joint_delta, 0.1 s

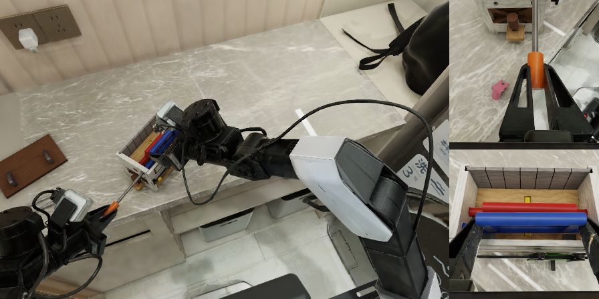R joints 38 125 -91 -6 0 -4, 460 22 124, 66 55 -51, 65 -76 1, 87. L joints -15 95 -35 -27 -26 25, 348 171 96, 57 -61 -55, -75 -65 -6, 14. Camera 81 10 675, 49 -16 -85, -31 -95 0

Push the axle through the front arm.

R498501499504496497459 L487515480506507492486
